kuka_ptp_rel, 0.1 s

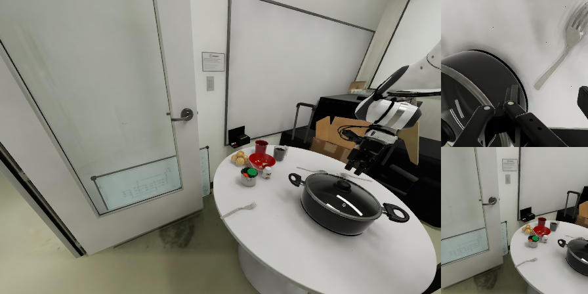R joints 7 65 -42 -101 75 112 130, 512 -208 106, 6 48 -88, -44 -78 -45, 68. Camera 410 657 537, 72 -51 -47, -57 -82 1

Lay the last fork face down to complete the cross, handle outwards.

PTP_REL {A1 2.08, A2 -1.12, A3 -0.33, A4 -0.86, A5 -0.83, A6 0.89, A7 -0.49}
GRIP(69.8)
